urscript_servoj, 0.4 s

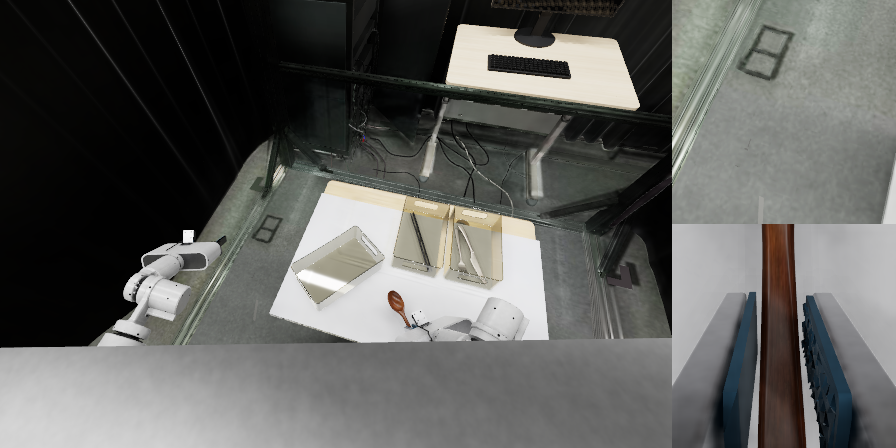R joints -88 71 38 -108 0 74 35, 268 -188 64, 37 14 -92, 35 -94 0, 14. L joints -82 -91 104 -98 18 44 -21, 524 411 132, 75 0 -67, 1 -100 1, 94. Torso joints 283. Base. Camera 60 -1 887, 56 2 -83, -1 -100 -3
servoj([-1.5435, 1.2365, 0.6708, -1.8780, 0.0039, 1.2896, 0.6025]) # right
rq_move(218) # right
servoj([-1.4227, -1.5894, 1.8198, -1.7175, 0.3153, 0.7693, -0.3730]) # left
rq_move(0) # left
set_torso([0.283])
set_base([0.000, 0.000, 0.0000])

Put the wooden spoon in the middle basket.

servoj([-1.5257, 1.2335, 0.6947, -1.8823, 0.0309, 1.3172, 0.6036]) # right
rq_move(255) # right
set_base([0.000, 0.000, 0.0001])
